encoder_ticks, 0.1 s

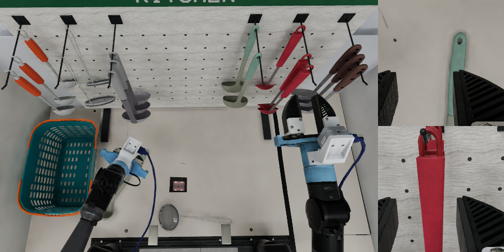R joints 0 63 -80 2 20 0, 380 -277 503, 100 2 2, 2 -100 -2, 40. L joints -20 79 -59 8 47 8, 338 199 139, 47 -4 -88, -46 -87 -20, 37. Camera 148 4 1021, 32 -2 -95, -2 -100 1
2052,2765,1133,2068,2273,2047,40,1818,2948,1376,2143,2578,2134,37

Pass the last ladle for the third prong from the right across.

2052,2765,1133,2068,2273,2047,41,1813,2989,1357,2129,2610,2158,38
